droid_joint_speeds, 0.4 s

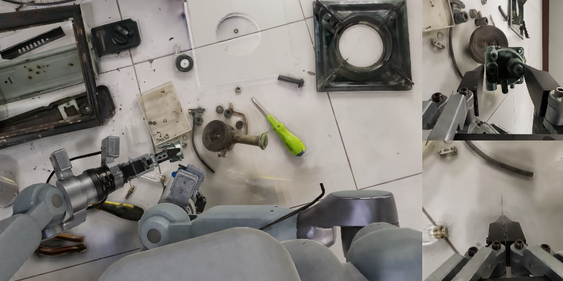R joints -50 79 -49 79 88 27 78, 250 -13 10, 30 -22 -93, -60 -80 0, 0. L joints 45 -48 43 -71 -96 19 33, 318 10 109, 20 -90 -38, -8 -40 91, 39. Camera 100 -19 1474, 16 -4 -99, -25 -97 0

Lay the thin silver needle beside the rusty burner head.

[0.02, -0.05, 0.00, 0.16, -0.03, -0.01, 0.13, 1.00, 0.00, 0.00, 0.00, 0.00, 0.00, 0.00, 0.00, 1.00]
